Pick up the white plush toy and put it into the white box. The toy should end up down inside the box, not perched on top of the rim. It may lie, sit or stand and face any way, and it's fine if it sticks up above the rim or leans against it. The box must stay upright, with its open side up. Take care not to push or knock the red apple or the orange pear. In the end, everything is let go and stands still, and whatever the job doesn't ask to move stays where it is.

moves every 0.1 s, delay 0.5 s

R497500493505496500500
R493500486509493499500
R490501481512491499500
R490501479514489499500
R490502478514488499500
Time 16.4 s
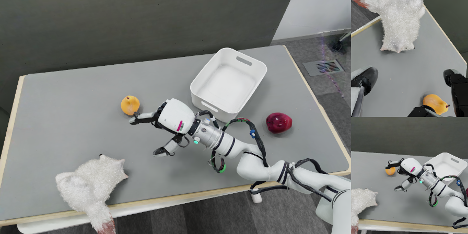C560 R479650318424565492444442559093e597638274

R489502478514489499500
R489502477514489499500
R490501477514489499500
R490501478514489499500
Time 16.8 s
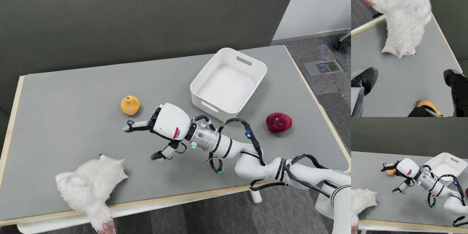C560 R476649312425566493438435544093e596637278

R490502478514488498500
R489502478514488498500
R489502477515489499500
R489502477514489499500
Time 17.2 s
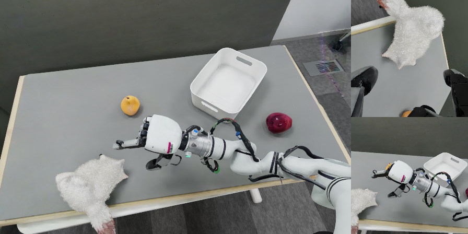C560 R471649303427568495432429519093e593634284

R490502477514488499500
R490502478514489499500
R489502477514489499500
R489502477514488499500
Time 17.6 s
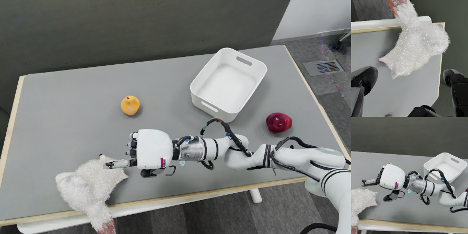C560 R467650294429571499430429492093e589632290

R489502478514488499500
R489504478514489499500
R489504478514489499500
R494503487508493499500
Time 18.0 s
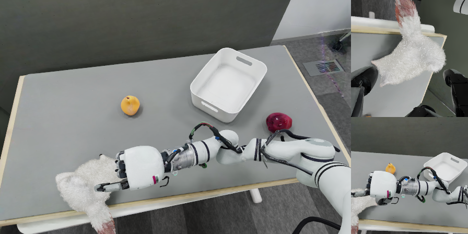C560 R463651285430571503432435467093e583629295

R495503490507495499500
R494504489508494499500e488501499
R493502487507494500500e487502498
R494499493505496501500
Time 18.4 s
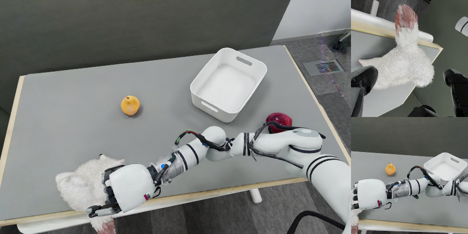C560 R458651276430571506439445443093e576626300

R496501495505497500500
R497503494505497499500
R496503493504496499500
R496502493504496500500e492504496
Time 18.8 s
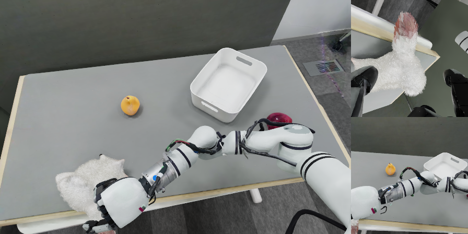C560 R456653271431572508444453431093e570624301

R497503494504497499500e493506495
R497499496502498500500
R498498499
hold
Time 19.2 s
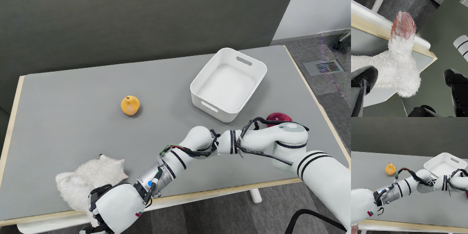C560 R454653268430571509448458426093e567623302

hold
hold
hold
R494513501
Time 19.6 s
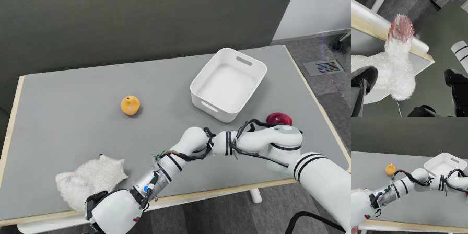C560 R453654266430571510450462422093e564624301

R490528501
R492531501
R494526502
R493522502
R495521501
R496517501
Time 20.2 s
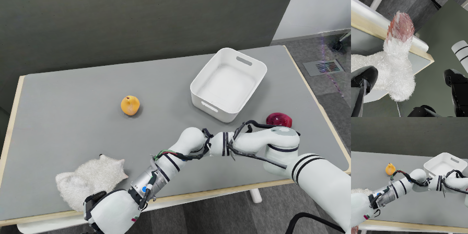C560 R451657266429570510451462421093e562625299

R498511501
R498509501e495506492
R498508500e495505492
R497507500
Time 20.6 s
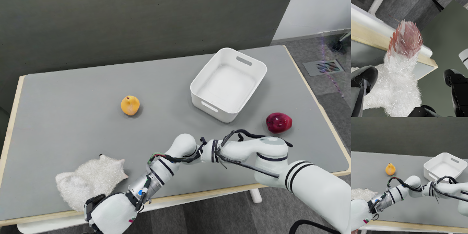C560 R448667267430570510451463421093e557629295

R498507501
R498508500
R498508500
R499505500
